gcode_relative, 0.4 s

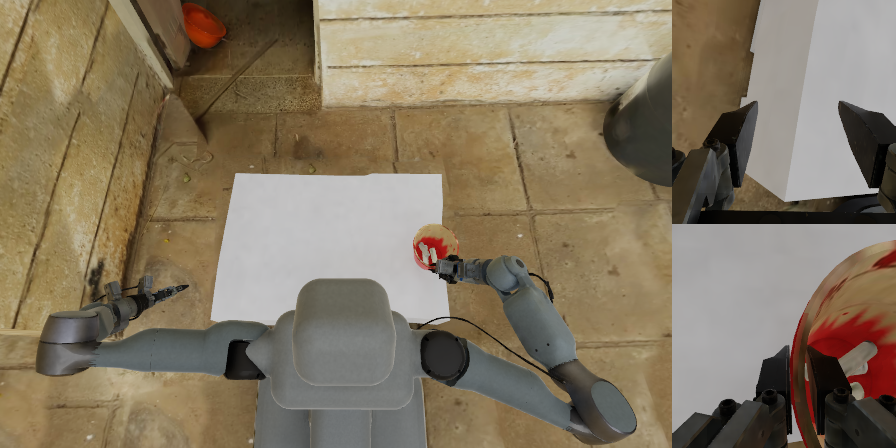R 284 -305 368, 27 47 -84, 96 -9 25, 11. L 222 571 289, 45 -46 -77, 16 -80 58, 50. Camera -15 10 1568, 36 1 -93, 1 -100 0

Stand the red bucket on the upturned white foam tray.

T1 G91 G1 X28.6 Y100.6 Z0.3 A-0.1 B0.2 C7.1 S0.0
T2 G91 G1 X0.0 Y0.0 Z0.0 A0.0 B0.0 C0.0 S49.8
